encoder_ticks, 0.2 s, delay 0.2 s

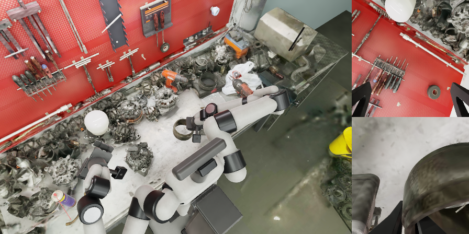R joints -24 106 -55 -149 -47 -3 -47, 266 -248 111, 16 0 -99, 60 80 10, 13. L joints 46 69 127 -142 27 -37 -87, 279 253 454, 79 -1 -62, -32 85 -42, 89. Camera -135 204 1232, 40 -32 -86, -60 -80 2
1777,3253,1426,356,1515,2014,1509,13,2574,2833,3497,434,2359,1622,1063,89

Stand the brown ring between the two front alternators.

1713,3099,1180,348,1315,2204,1367,0,2574,2833,3497,434,2359,1622,1063,89
